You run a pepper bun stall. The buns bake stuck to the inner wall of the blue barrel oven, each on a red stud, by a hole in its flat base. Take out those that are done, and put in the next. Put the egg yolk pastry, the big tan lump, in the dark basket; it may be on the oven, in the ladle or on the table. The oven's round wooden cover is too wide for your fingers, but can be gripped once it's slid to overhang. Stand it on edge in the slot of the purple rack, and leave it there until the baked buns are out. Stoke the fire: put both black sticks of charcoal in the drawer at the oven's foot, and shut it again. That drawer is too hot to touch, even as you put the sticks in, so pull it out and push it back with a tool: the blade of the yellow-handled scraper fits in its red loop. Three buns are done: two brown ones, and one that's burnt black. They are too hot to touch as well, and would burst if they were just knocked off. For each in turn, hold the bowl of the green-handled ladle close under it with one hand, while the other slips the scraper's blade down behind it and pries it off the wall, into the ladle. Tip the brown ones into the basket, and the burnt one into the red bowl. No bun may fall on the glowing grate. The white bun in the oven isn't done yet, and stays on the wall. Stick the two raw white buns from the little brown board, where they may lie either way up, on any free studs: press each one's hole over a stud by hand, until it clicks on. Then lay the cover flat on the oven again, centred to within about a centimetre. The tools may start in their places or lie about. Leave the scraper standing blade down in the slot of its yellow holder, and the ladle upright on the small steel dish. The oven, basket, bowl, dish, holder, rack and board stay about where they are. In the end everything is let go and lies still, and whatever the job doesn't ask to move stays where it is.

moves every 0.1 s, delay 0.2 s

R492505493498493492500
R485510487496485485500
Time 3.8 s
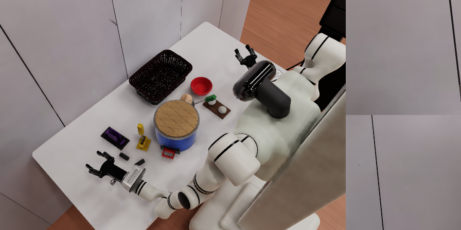C558 R575751501452467582583513554063e624725428 L419766366412494548547512588062e514724320

R491512487496482481500
R491513489496483480500
R488512487496482481500
R488512486496482481500
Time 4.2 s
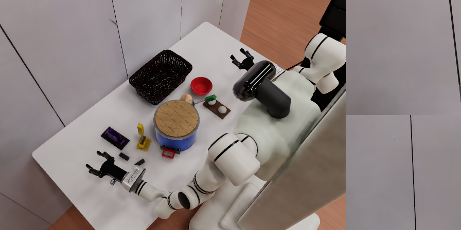C558 R567756495429486569570500572063e639716437 L419766366412494548547512588062e514724320

R487511486496483480500
R486510486496483480500
R487509486496483480500
R487509486496483480500
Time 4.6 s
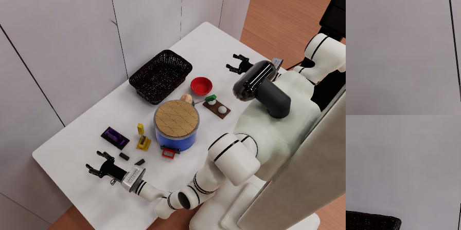C558 R560761487413512549548489587063e648700450 L419766366412494548547512588062e514724320

R487508485496483480500
R487507485497483480500
R486506484497484480500
R485506484497484480500
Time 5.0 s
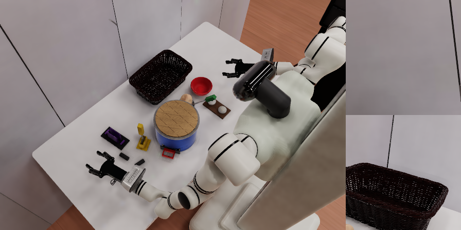C558 R554765479412540525521486597063e646682463 L419766366412494548547512588062e514724320

R484505482497484479500
R483505482497485479500
R481503480497485479500
R481503479497485479500
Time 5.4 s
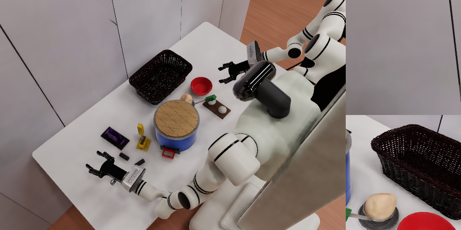C558 R548768471425566503494489599063e636667471 L419766366412494548547512588062e514724320

R482502480498487482500
R483502482498489485500
R487501486498492489500
R492501488498495492500
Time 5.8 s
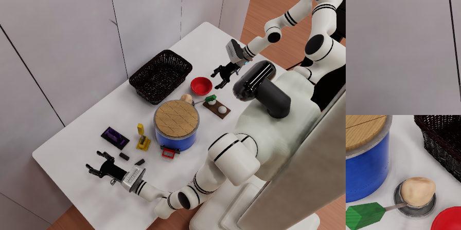C558 R541770463446583489474496597063e623659476 L419766366412494548547512588062e514724320

R498502494499497496500
R498500498
R501501500
hold
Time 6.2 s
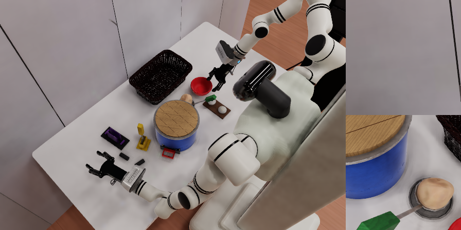C558 R539770460452586485469500595063e616659477 L419766366412494548547512588062e514724320

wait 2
R490496499497510496500
R481492499493520493500
R470485496495520495500
R474488496495521493500
